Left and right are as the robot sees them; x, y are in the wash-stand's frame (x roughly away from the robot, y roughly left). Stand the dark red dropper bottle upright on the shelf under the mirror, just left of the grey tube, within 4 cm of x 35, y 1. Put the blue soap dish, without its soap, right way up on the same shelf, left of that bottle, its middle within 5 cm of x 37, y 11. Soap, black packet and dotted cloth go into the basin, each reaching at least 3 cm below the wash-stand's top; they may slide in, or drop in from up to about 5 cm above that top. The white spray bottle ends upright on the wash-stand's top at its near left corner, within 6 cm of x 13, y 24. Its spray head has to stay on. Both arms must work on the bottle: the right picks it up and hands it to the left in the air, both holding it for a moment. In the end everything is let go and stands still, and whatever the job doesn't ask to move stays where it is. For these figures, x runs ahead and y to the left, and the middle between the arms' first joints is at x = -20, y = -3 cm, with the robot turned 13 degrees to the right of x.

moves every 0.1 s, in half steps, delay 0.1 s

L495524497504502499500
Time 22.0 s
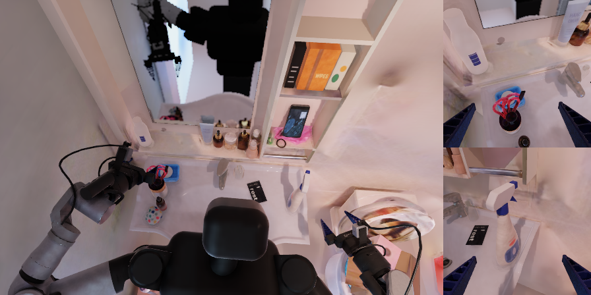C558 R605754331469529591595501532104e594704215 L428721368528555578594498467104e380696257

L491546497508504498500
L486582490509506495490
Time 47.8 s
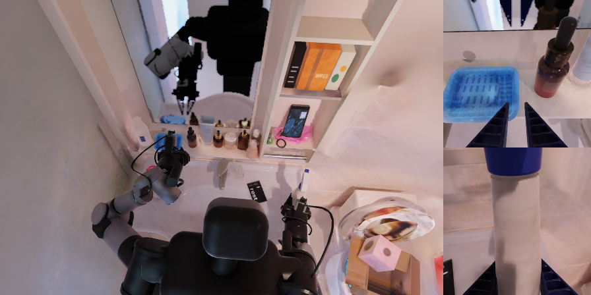C558 R582782364521521596598500479041e579762232 L454743399506549587600500493022e400743323

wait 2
R475500495500490500490 L499498490497506499500
R451500492500480500490 L496498480495512497500
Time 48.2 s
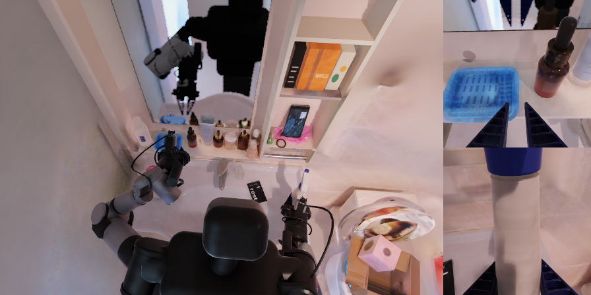C558 R582782364519521596598500480041e580761231 L454743398507550586600500492022e399743322

R420500485498468501490 L489494472495516497506e450474459
R400500481498460501490 L487496466495520497506e439468446
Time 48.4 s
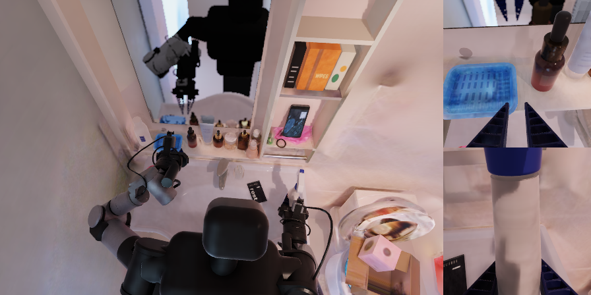C558 R576781363511521597599500489041e582759230 L454743396512552585599498487023e396742320

R380500479498454501490 L482500457497524497509
R373502477499452503490 L483506451495528497507
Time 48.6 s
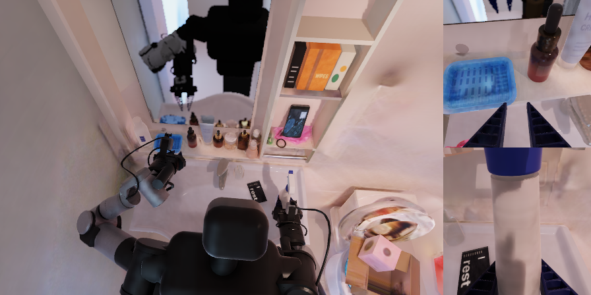C558 R565781361496521598600499504041e587755230 L453743392520553582597497478028e390739314

R369500478499452503490 L480512443497532497511
R371500482498454501490 L481514439501536496508
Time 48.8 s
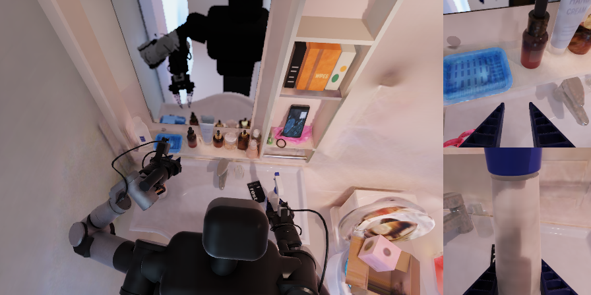C558 R552781359479522595598500521041e593752233 L452744386531555578594496466034e386740305

R369498484501456502490 L484524434505534494511
R367498485501460502490 L486526435507534496507
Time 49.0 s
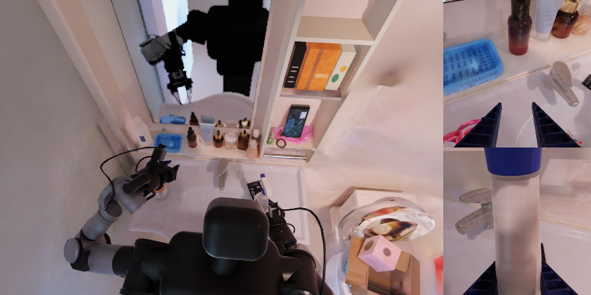C558 R538781358464522591593500537041e599752239 L451746379543554573588495452041e385745294

R371504488498462501490 L500530433509532495510
R371504490498464501490 L506530437510530493507
